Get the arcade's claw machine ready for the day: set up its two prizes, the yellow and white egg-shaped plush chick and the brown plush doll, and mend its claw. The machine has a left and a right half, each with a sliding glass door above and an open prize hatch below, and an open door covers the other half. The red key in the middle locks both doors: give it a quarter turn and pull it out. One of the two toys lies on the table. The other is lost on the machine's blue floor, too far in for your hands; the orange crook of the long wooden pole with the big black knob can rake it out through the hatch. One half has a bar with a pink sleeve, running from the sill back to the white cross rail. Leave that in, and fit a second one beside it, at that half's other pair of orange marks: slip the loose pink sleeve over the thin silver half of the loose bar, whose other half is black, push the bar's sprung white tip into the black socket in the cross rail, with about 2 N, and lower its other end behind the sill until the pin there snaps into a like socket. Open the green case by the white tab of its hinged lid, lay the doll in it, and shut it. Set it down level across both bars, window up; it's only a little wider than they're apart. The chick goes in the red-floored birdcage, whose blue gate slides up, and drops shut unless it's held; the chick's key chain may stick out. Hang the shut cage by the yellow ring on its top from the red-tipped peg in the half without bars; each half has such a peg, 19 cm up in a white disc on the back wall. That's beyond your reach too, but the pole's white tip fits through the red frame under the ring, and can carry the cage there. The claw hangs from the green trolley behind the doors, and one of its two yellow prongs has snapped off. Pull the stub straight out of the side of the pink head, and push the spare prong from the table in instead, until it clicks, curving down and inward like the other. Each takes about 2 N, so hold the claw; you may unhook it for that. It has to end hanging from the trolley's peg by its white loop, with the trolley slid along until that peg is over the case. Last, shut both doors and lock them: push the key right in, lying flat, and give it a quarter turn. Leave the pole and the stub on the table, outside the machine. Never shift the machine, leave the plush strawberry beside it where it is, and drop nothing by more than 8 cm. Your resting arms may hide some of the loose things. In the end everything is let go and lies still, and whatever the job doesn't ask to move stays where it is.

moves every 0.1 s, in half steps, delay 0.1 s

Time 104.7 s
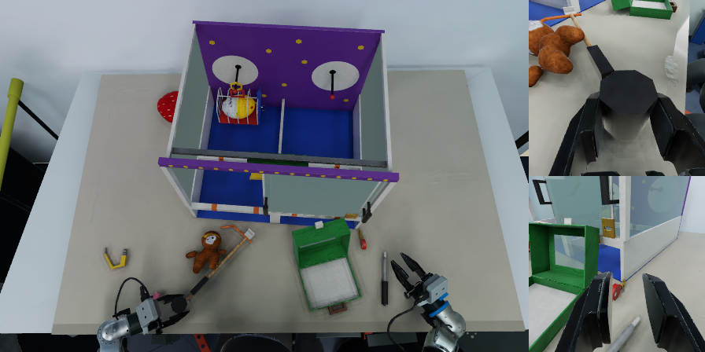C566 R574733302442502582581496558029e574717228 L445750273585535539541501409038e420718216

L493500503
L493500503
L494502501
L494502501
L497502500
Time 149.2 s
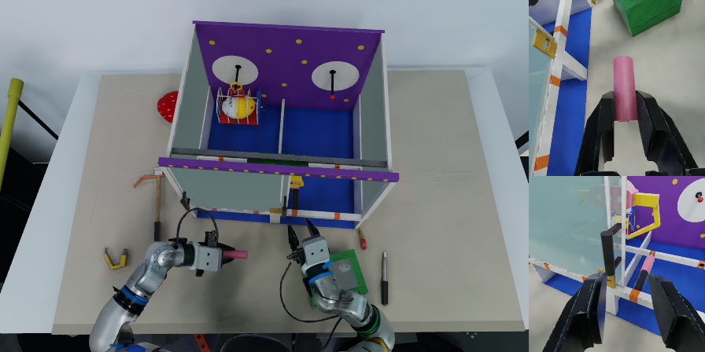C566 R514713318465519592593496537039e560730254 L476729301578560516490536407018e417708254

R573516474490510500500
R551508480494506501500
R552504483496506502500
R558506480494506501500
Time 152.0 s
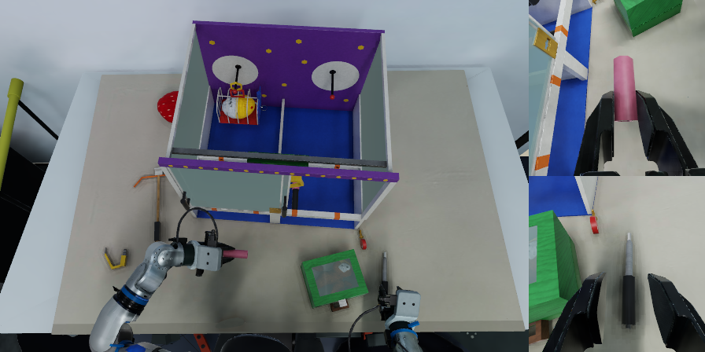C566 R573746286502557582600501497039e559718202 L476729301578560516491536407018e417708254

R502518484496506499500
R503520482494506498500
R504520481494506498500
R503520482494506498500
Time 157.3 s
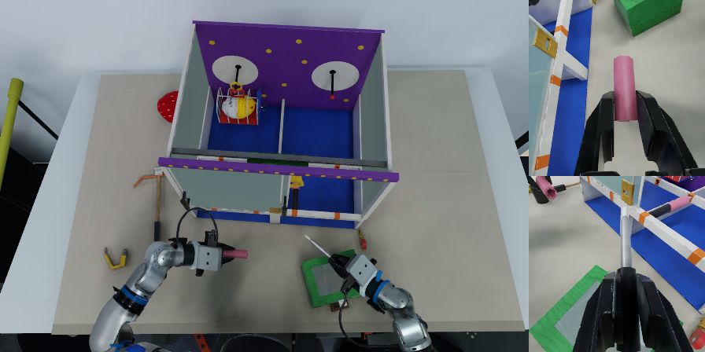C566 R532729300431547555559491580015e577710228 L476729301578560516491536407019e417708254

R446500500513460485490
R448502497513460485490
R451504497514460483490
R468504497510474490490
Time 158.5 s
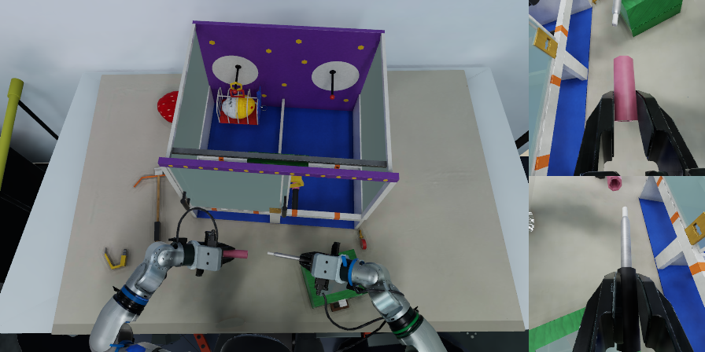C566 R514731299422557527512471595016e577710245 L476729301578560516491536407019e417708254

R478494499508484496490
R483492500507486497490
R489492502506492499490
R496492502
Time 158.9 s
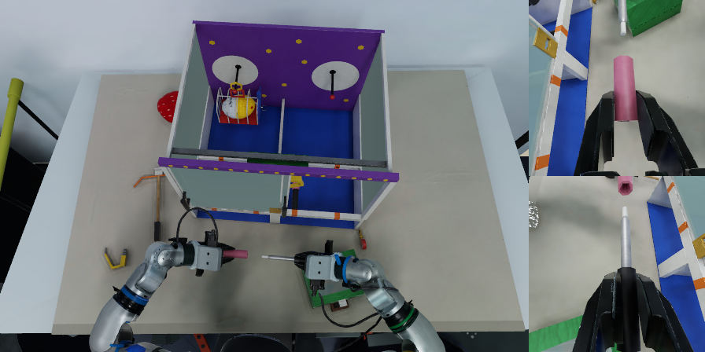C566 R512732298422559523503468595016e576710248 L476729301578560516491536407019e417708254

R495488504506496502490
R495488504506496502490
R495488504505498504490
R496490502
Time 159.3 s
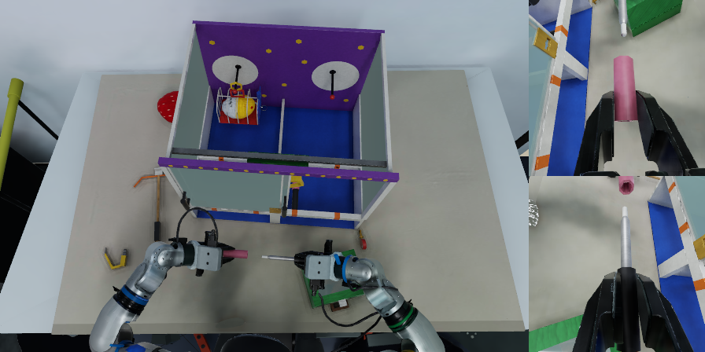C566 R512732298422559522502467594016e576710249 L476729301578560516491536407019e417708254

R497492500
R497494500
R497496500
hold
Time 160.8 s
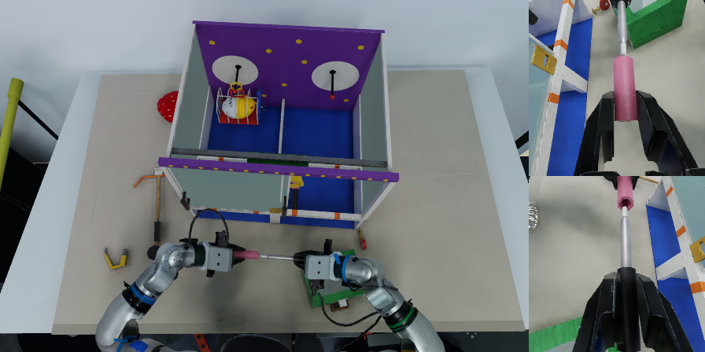C566 R511731299422558523503466594016e576710249 L483729300580558515491536407019e419710257

L522504496
L522504496
L524504498
L527502497
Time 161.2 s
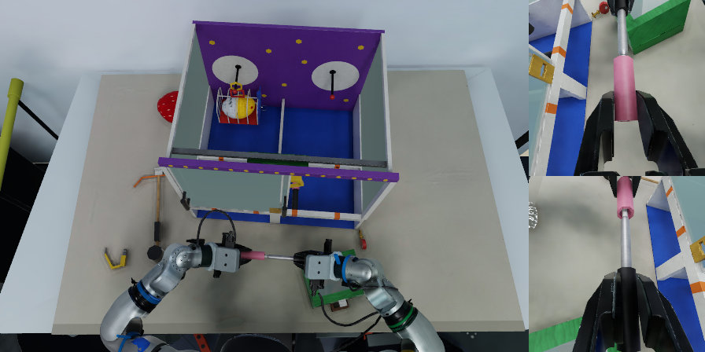C566 R511731299422558523503466594016e576710249 L487729300580558515491536407019e421711259

L528502495
L531504495
L532504496
L532504496
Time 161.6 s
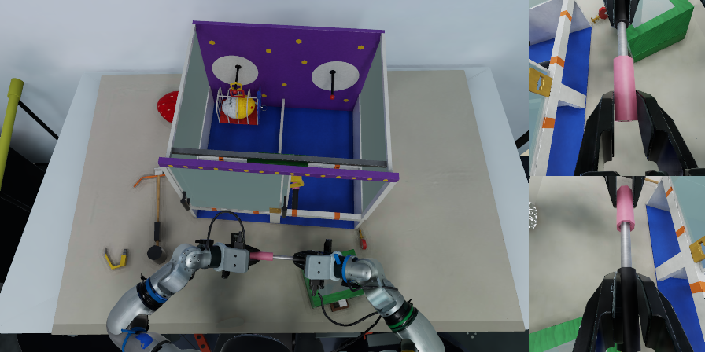C566 R511731299422558523503466594016e576710249 L492729299580558515491536407019e423713263

L531504498
L531504498
L531504498
L530504497
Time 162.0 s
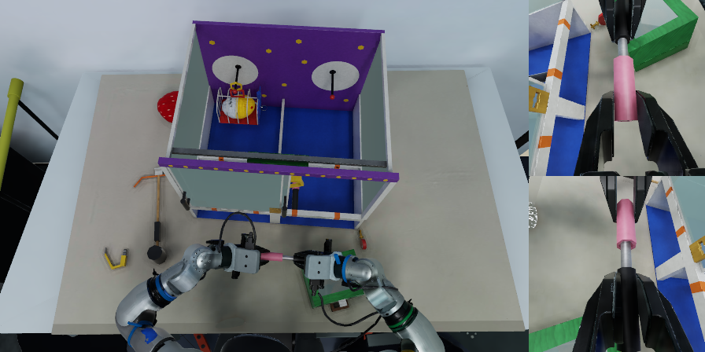C566 R511731299422558523503466594016e576710249 L498729299580558514491535407019e427714266

L532504496
L532504496
L521502498
L508502499
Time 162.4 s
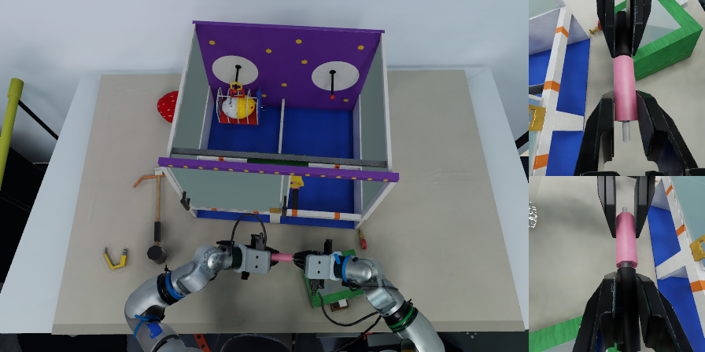C566 R511731299422558523503466594016e576710249 L503729299580559514491535407019e431715269

L502502497502500501523
L501502498502500501523
L501502498502502501518
hold
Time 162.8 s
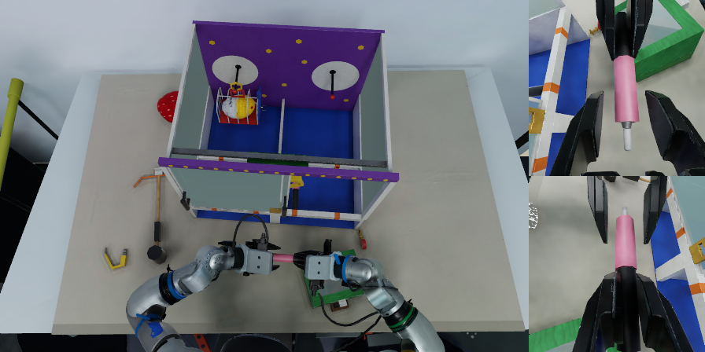C566 R511730299421557523502466594016e576710249 L503729299579559515491535407039e431715270

hold
hold
hold
hold
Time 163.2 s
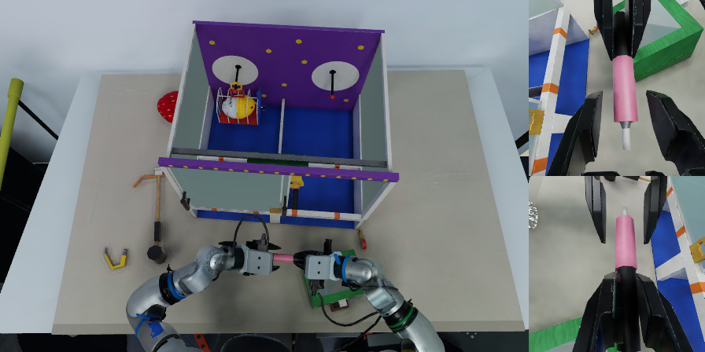C566 R511731299422558523502466594016e576710249 L503729298579559514490536407040e431715270

hold
L478486499
L455472497
R514498505496514505490 L437460494
R527498510493528510490 L438454490
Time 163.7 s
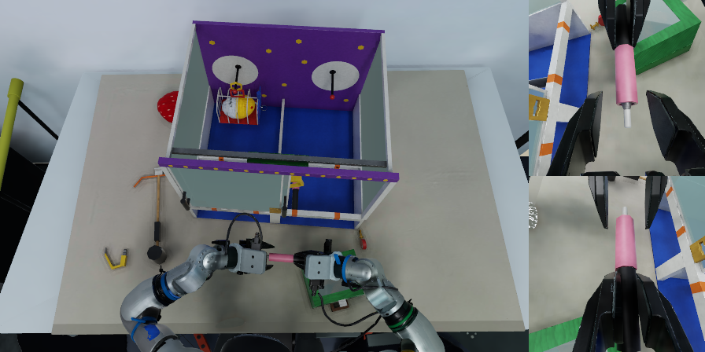C566 R511731299422558524503466594016e576710248 L498728299578560515491536407040e428714267

R536498511492538514490 L445466495495490489496
R536492516494540515490 L451480499491478481500
R537490517494542515490 L452488502490468476500
R537490517494542515490 L452484505493466475500
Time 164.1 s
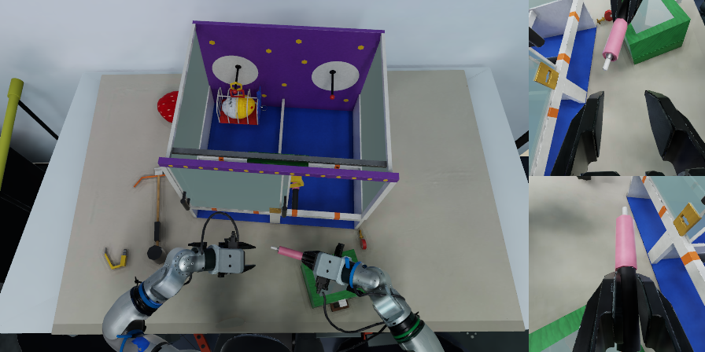C566 R517731301424553537526473593015e577710242 L487725298580557519501531405037e421711259

R538492515492542514490 L451482507493466475500
R538492515492540514490 L450482508492466477500
R538492515492540514490 L450484508492466477500
R538494515493542517490 L450484508492466477500
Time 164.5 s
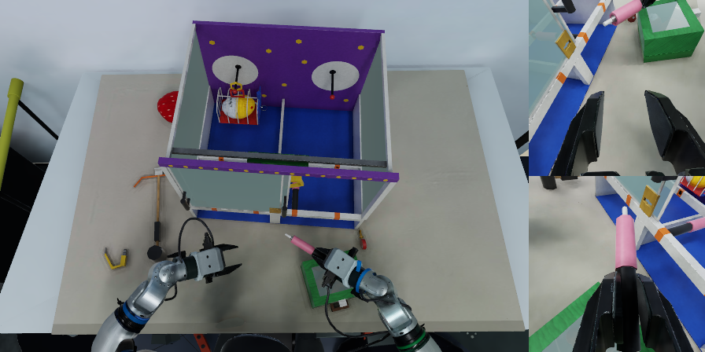C566 R524730304431549553551481584015e577711236 L478725298581548533526522406037e417713247

R538496515492542514490 L450484508492466477500
R538498515492542514490 L448488507491466479500
R537500517492542511490 L447492506491466479500
R536502518491542513490 L445494505488466479500
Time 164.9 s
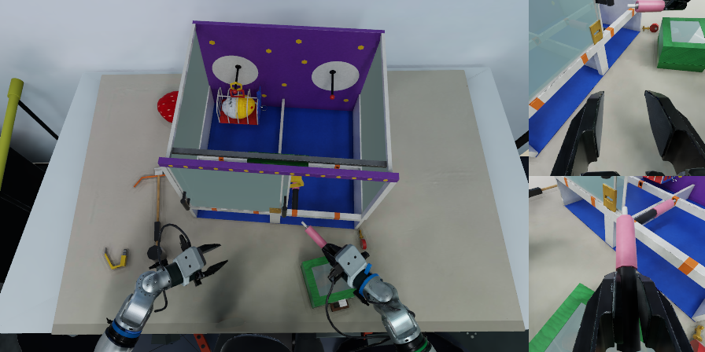C566 R531730307443546568572490568015e576713233 L469724300579539548548511413037e416716238

R534504525489542509490 L464494502492478487500
R531504532490542507490 L482496502496490495500
R530508541490544503490 L496500499
R527518544487544501490 L500504497
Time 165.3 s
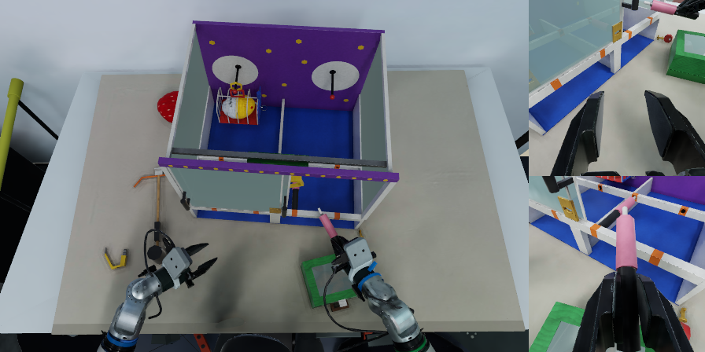C566 R538728313459546579588496548015e575716236 L464723300575535556558505419037e417718234

R522520548484544498490 L500504497
R518524550480542498490 L500504497
R511524550472540497490
R508526550468540497490
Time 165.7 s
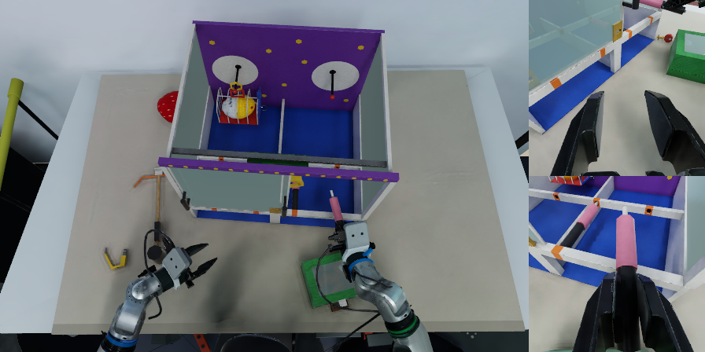C566 R542728323481550584597497524015e573718248 L463723300575535556559504419037e417718233

R503530547465536497490
R504530542465532497490
R505526528475522497490
R507522525481514496490
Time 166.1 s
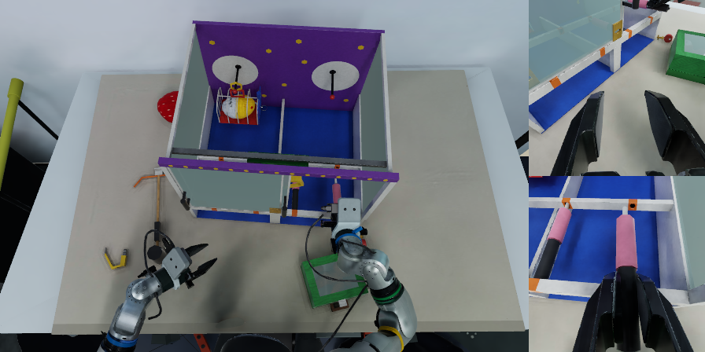C566 R542731332497563577600499504015e566716263 L463723300575535556559504419037e417718233

R507516525485508497490e471502531
R503508527488506499490e469502532
R507506517494504498490
R516498516496506495490
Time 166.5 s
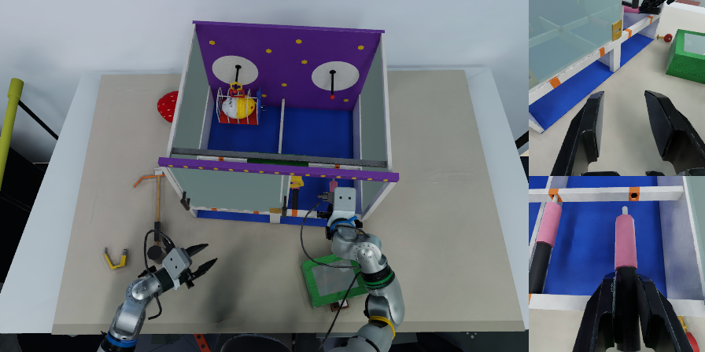C566 R541734336500571571600500500015e562716269 L463723300575535556559504419037e417718233

R506498516
R503498520497500498490
R502502518e476502520
R502500518497500498490e473502520
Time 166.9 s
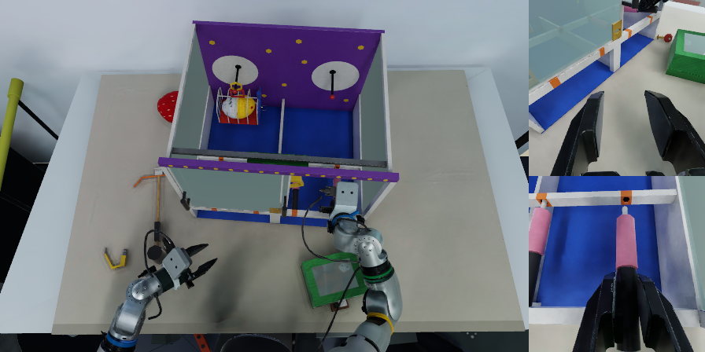C566 R543735338502573569600499498015e560715271 L463723300575535556559504419037e417718233

R503498512
R513492509
R504492505
R499492504
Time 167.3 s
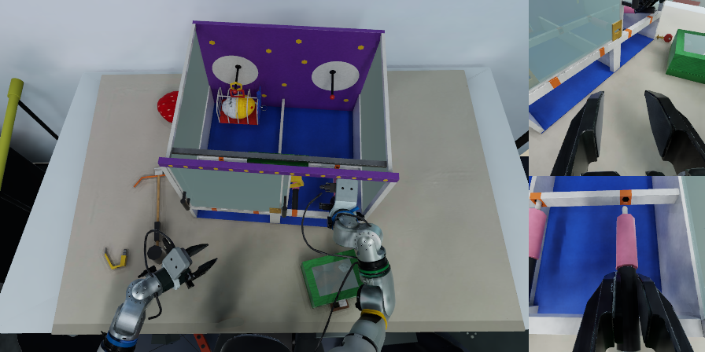C566 R543736340502574567600499498015e557715273 L463723300575535556559504419037e417718233

R499492504
R499492504
R498494503
R499496502
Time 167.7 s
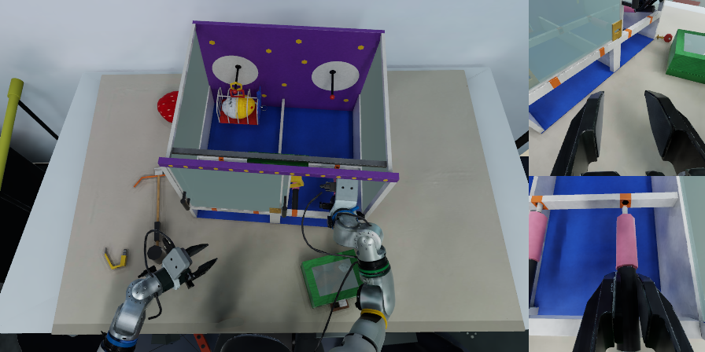C566 R543735340502573568600499498015e557715273 L463723300575535556559504419037e417718233

hold
hold
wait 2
R500504503
R502510504504500501490
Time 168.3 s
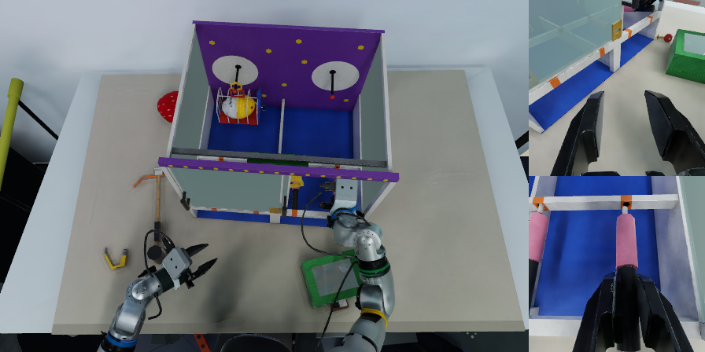C566 R543735341503573568600498498015e557715273 L463723300575535556559504419037e417718233

R502514504
R504516505506502502490
R502512504
R502508501
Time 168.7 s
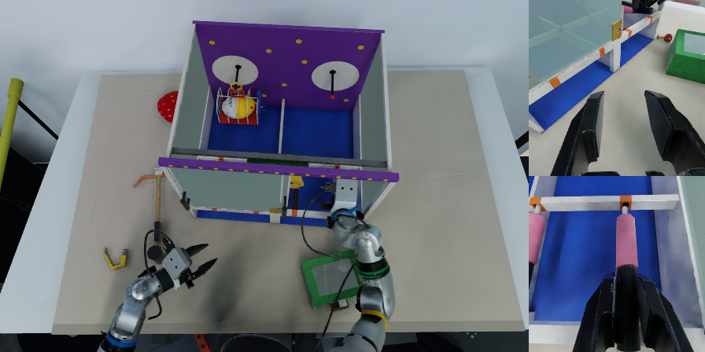C566 R543736341503571570600498498015e557716272 L463723300575535556559504419037e417718233

R500504500
R501504498
R502506501
R501506506
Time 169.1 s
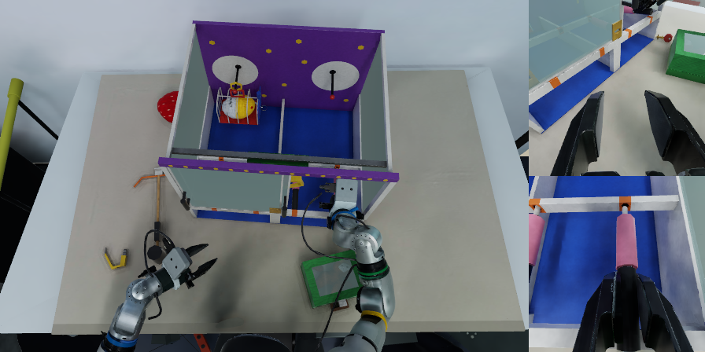C566 R543736342503571571600498498015e557717272 L463723300575535556559504419037e417718233

R503506510
R502504511
R501502513
R501502513
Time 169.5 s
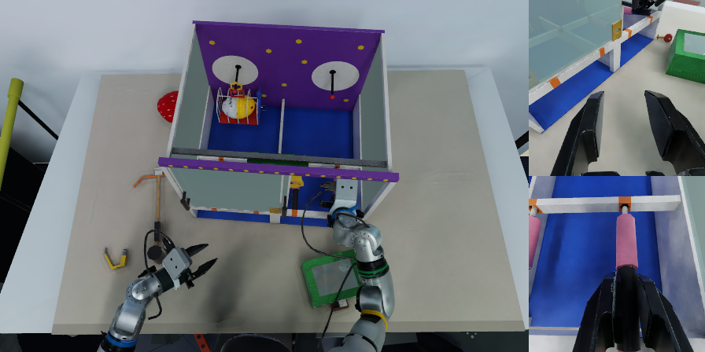C566 R543737343503571570600499498015e557716273 L463723300575535556559504419037e417718233

R501502508
R502502504
hold
hold
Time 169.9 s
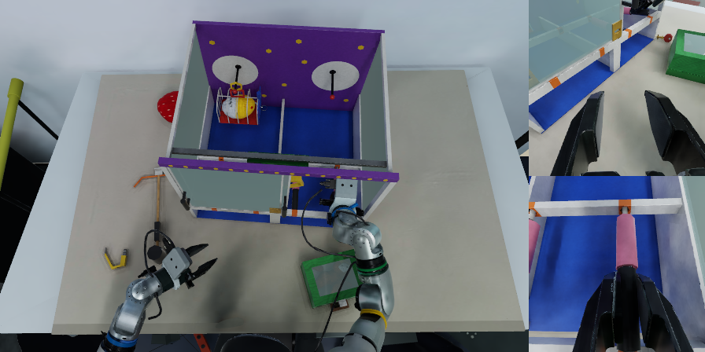C566 R544737344503571570600499498015e557716273 L463723300575535556559504419037e417718233

hold
R501500506
R501502508
R502504511
R501504513
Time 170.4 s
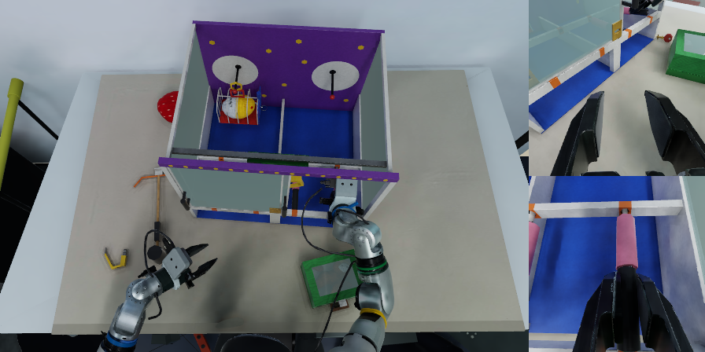C566 R544738345502571570600499498015e557715274 L463723300575535556559504419037e417718233

R501502508
hold
R500506500506500499490
R500512500514500498490
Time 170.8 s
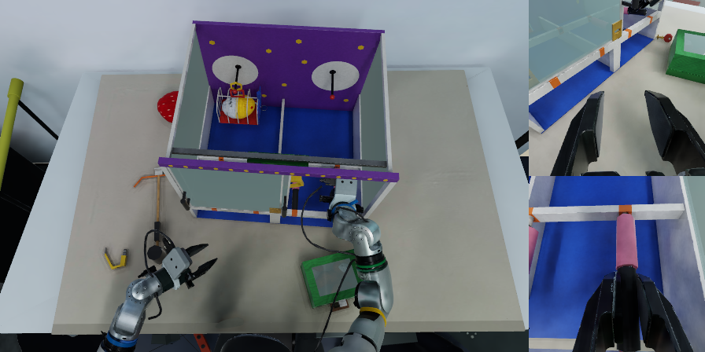C566 R544738347502571571600499498015e556715274 L463723300575535556559504419037e417718233

R500516500521500498490
R500516500524500498490
R500510500516500499490
R500506497507500497490
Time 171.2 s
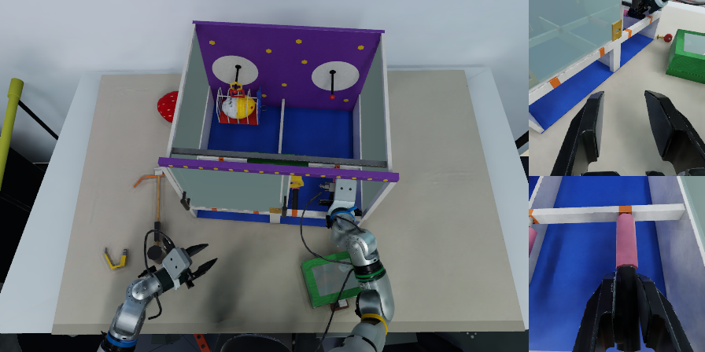C566 R544740347503562578600499497015e558719270 L463723300575535556559504419037e417718233

R500504493
R500504490
R499502487
R499502484
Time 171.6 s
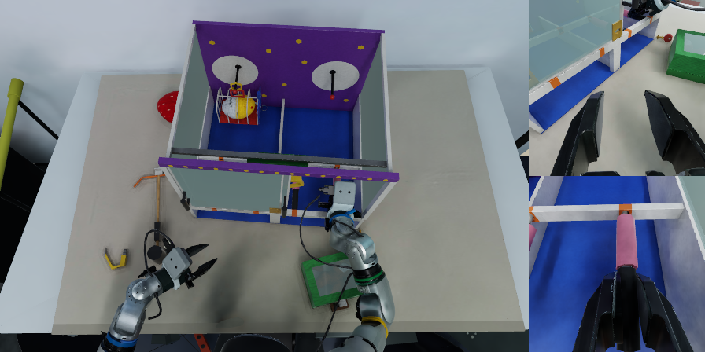C566 R544740346504560580600497497015e558721269 L463723300575535556559504419037e417718233

R501502488
R500502493
R501504496
R500504497
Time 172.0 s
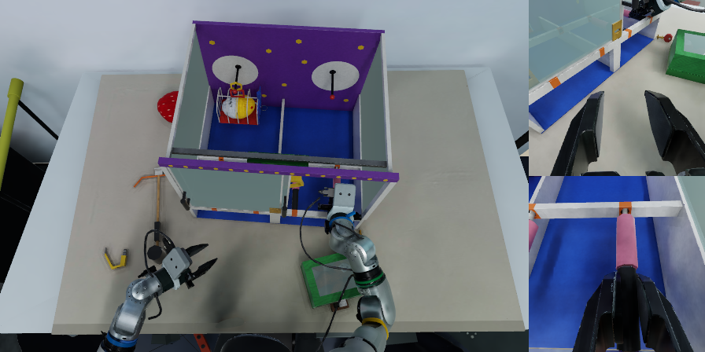C566 R544740345504560580600497497015e558721268 L463723300575535556559504419037e417718233

R500504497
R500504497
R500502497
R500502497
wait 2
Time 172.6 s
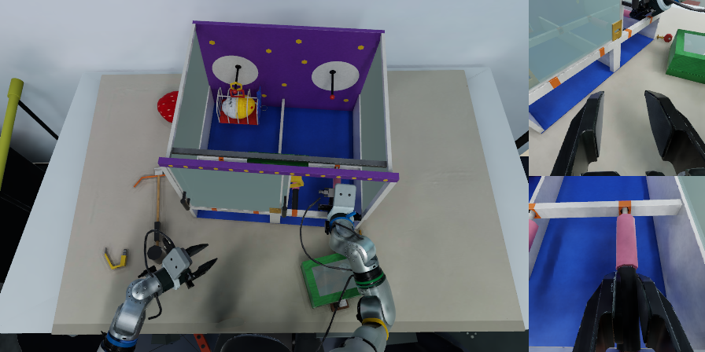C566 R544740345504560580600498497015e558721268 L463723300575535556559504419037e417718233

hold
R500502500500498500517
R500502500499500502517
R500502500500500500514
R502498501
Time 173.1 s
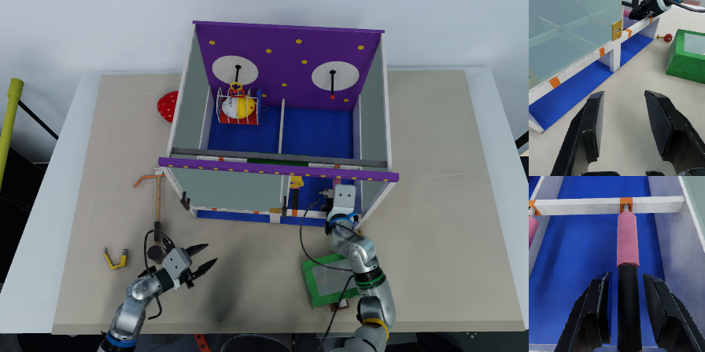C566 R543741344503561579600498498030e559722268 L463723300575535556559504419037e417718233

hold
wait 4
R498476482
R496452460
R487446439510492503500
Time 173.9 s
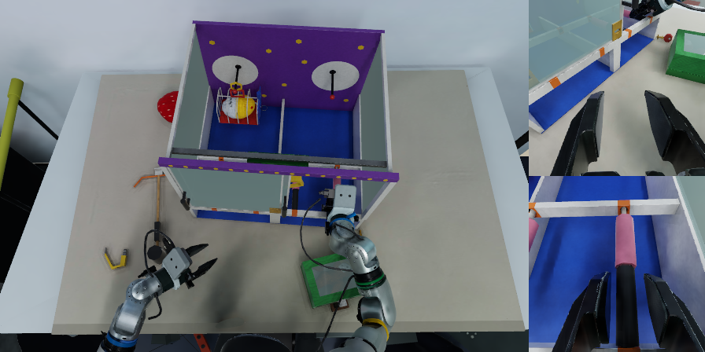C566 R544738343504560580600497496031e559722267 L463723300575535556559504419037e417718233

R484454430519486501500
R484464437522486501500
R481462437529482501500
R482464433530482502500
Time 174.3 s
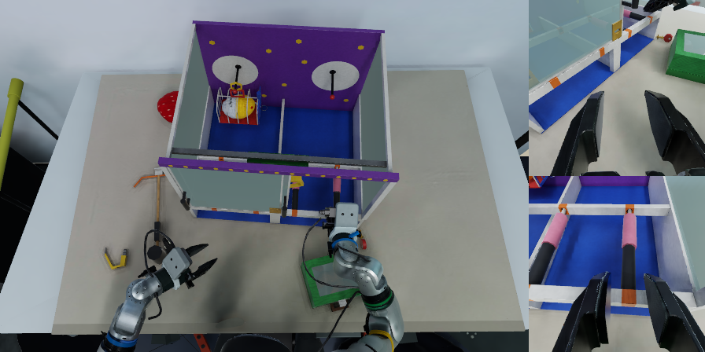C566 R541732332498553585600498503031e563724259 L463723300575535556559504419037e417718233

R485468442529484501500
R504478446517490500538
R525500441504494498538
R538512434497496498524
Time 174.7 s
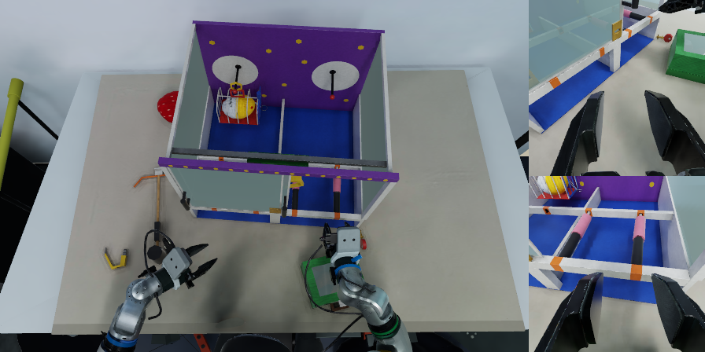C566 R540729321491543590599498511055e567727246 L463723300575535556559504419037e417718233

R536514432494494501505
R537514431494494501500
R539512432496496499500
R541508433500496497500
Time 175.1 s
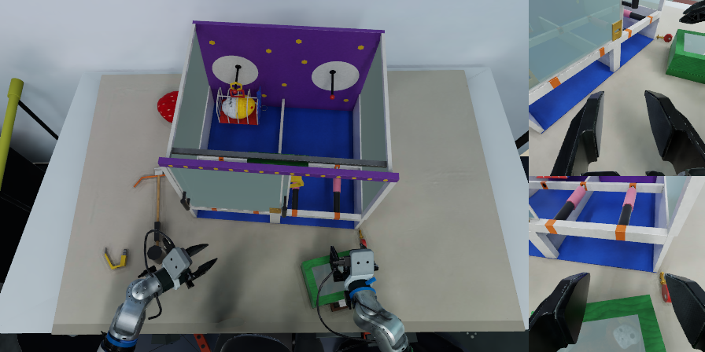C566 R546733307487548587599499515069e569724228 L463723300575535556559504419037e417718233

R541506433
R545506431505496496500
R545496431517496497500e432468385
R544488428527496497500e413466391
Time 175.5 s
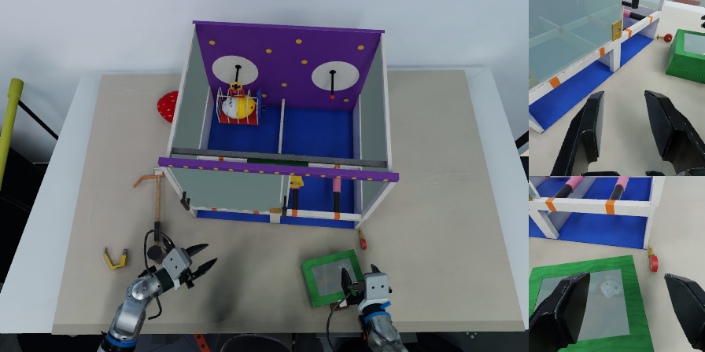C566 R552735295484547587599502517069e563722210 L463723300575535556559504419037e417718233

R535484441528494495500
R531480443533494495500
R525484434534492497500
R505510427517494497500
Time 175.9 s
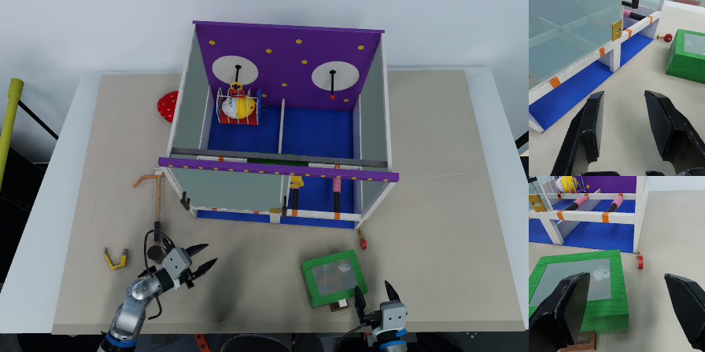C566 R558731285482528594598500519069e549718196 L463723300575535556559504419037e417718233

R479532430499490494500
R466540444488490496500
R459548458478492496500
R455550470471494496500
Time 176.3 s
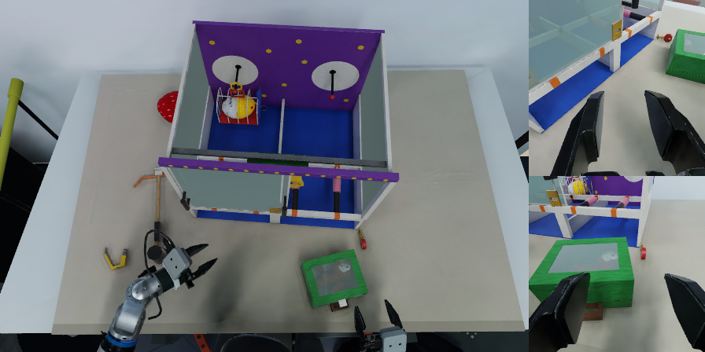C566 R556735275479525595597496522069e537716192 L463723300575535556559504419037e417718233

R453548476468494497500e490462483
R470534483478496499500e499468487
R474530484482498502500
R479526485483500500500
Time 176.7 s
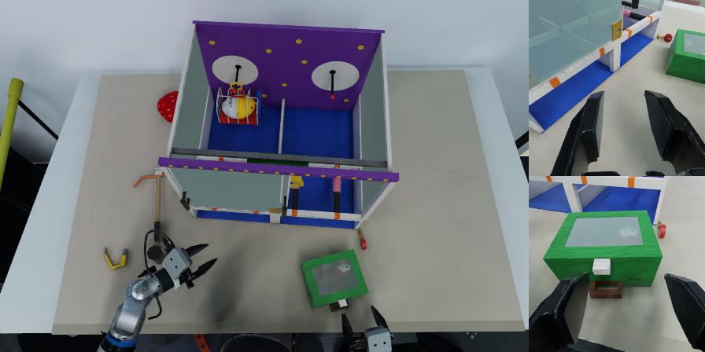C566 R550741272476537590596497527069e535712190 L463723300575535556559504419037e417718233

R477528481481500499500
R480524483483500500500
R482522484484500501500
R483520486486500502500e506476492
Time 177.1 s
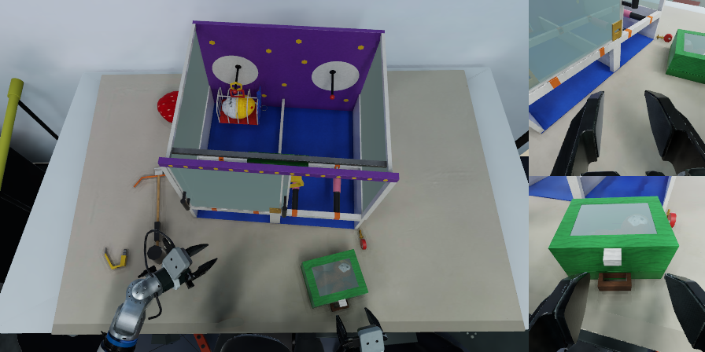C566 R547744271477544587596497528069e535711189 L463723300575535556559504419037e417718233

R484522484486500502500e509474491
R484520484486500502500
R488516486489502502500
R489512487489502502500
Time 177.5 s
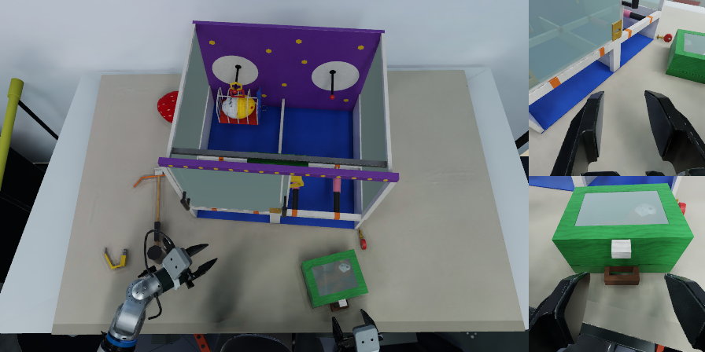C566 R545747270476548584596498528069e536709189 L463723300575535556559504419037e417718233

R492510487492502501500
R495508487493500503500
R497508488493500503500
R498508489495502504500
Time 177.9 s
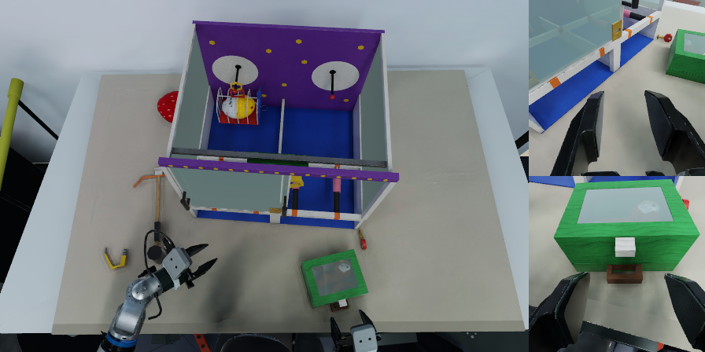C566 R544747270476549584596498528069e536709188 L463723300575535556559504419037e417718233

R498508489493502503500
R497506490
R496504495
hold
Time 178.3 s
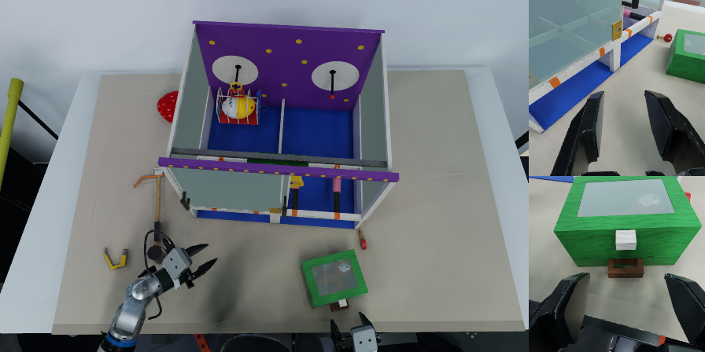C566 R544748269477552582596499528069e536708188 L463723300575535556559504419037e417718233

hold
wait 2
R499516512
R496532522
R496542529500500497500
